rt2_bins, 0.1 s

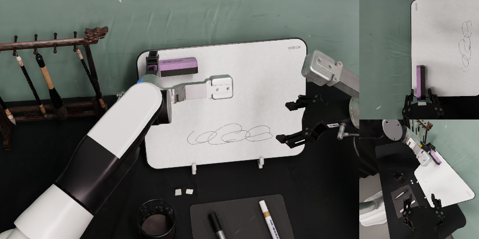R 536 -184 330, 30 66 -69, 93 -37 4, 66. L 721 67 253, 78 -6 -63, -63 -6 -77, 52. Camera 88 37 1096, 51 -2 -86, -3 -100 0

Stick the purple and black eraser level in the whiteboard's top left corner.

0 128 128 128 128 128 128 13 125 129 131 128 128 128 64
